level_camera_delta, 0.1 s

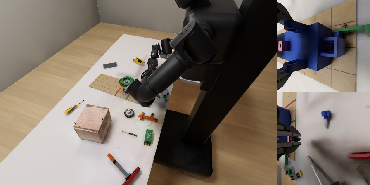R 105 786 976, -18 85 -50, 94 0 -35, 15. L -2 801 785, -46 87 20, -41 0 -91, 99. Camera 851, 0 73 68, 100 0 0

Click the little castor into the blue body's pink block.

R500500500500500500485 L514470494501500500501
